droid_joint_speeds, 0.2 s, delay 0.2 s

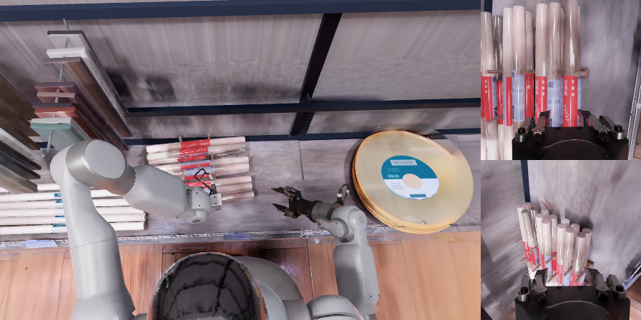R joints -75 63 40 112 152 -23 65, 400 -174 203, 46 63 -63, -76 -8 -64, 57. L joints -43 -78 118 -108 -98 34 -26, 420 90 147, 34 4 -94, -93 -11 -34, 42. Camera 61 -30 1412, 37 -2 -93, -4 -100 1

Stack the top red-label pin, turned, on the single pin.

[0.00, 0.00, 0.00, 0.00, 0.00, 0.00, 0.00, 0.40, -0.01, -0.03, 0.02, 0.00, -0.01, -0.01, -0.02, 0.55]
